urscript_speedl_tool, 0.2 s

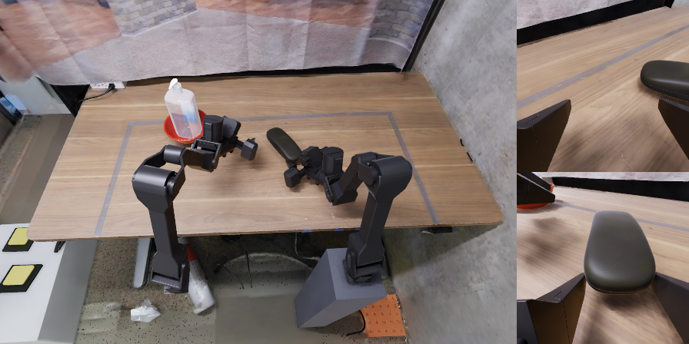R 131 803 579, -54 38 75, 81 0 58, 59. L -53 758 650, 48 45 76, 84 2 -54, 86. Camera 834, 0 84 55, 100 0 0

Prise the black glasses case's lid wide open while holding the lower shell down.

speedl(in_tool([0.000, 0.000, 0.000, 0.00, 0.00, 0.00]), a=5) # right
rq_move(123) # right
speedl(in_tool([-0.084, 0.131, 0.096, -0.43, -0.23, 0.14]), a=5) # left
rq_move(0) # left
